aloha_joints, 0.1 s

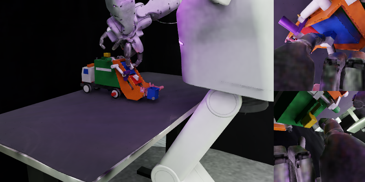R joints 109 -29 -29 81 -54 -1 -12, 554 -7 223, -3 51 -86, -100 -4 2, 44, tips -43 -68 202, -39 -120 200, -18 -75 99, 1 -78 91, 19 -87 80. L joints 124 -19 -52 97 -123 -15 12, 421 8 150, 34 2 -94, 4 -100 -1, 10, tips -39 86 193, -38 104 193, -17 75 101, 3 76 93, 21 82 84. Camera -227 922 338, 54 -80 -26, -83 -56 0
[2.163, -0.326, -0.903, 1.699, -2.151, -0.256, 0.203, 0.11, -0.039, 0.086, 0.193, -0.038, 0.104, 0.193, -0.017, 0.075, 0.101, 0.003, 0.076, 0.093, 0.021, 0.082, 0.084, 1.898, -0.501, -0.508, 1.414, -0.949, -0.016, -0.205, 0.47, -0.043, -0.068, 0.202, -0.039, -0.120, 0.200, -0.018, -0.075, 0.099, 0.001, -0.078, 0.091, 0.019, -0.087, 0.080]

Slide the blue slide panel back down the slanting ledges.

[2.163, -0.326, -0.903, 1.699, -2.151, -0.256, 0.203, 0.00, -0.039, 0.086, 0.193, -0.038, 0.103, 0.193, -0.017, 0.075, 0.101, 0.003, 0.076, 0.093, 0.021, 0.082, 0.084, 1.894, -0.496, -0.508, 1.412, -0.950, -0.023, -0.208, 0.50, -0.043, -0.068, 0.202, -0.039, -0.119, 0.200, -0.018, -0.075, 0.099, 0.001, -0.078, 0.091, 0.019, -0.087, 0.080]
